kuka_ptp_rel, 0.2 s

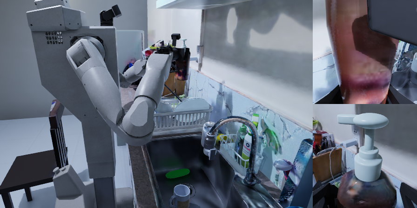R joints -37 -49 34 136 -75 -34 -17, 495 -19 687, 65 75 -8, 76 -65 0, 89. L joints 23 43 -35 -137 59 34 -22, 490 2 596, 73 -68 -12, -68 -73 0, 47. Camera 168 -1190 826, 14 93 -34, 99 -15 0

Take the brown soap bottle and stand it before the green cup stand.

R: PTP_REL {A1 3.62, A2 -4.97, A3 -3.82, A4 3.14, A5 -1.36, A6 1.83, A7 1.37}
R: GRIP(90.0)
L: PTP_REL {A1 -0.09, A2 0.05, A3 -0.05, A4 -0.04, A5 -0.08, A6 -0.10, A7 -0.01}
L: GRIP(5.0)
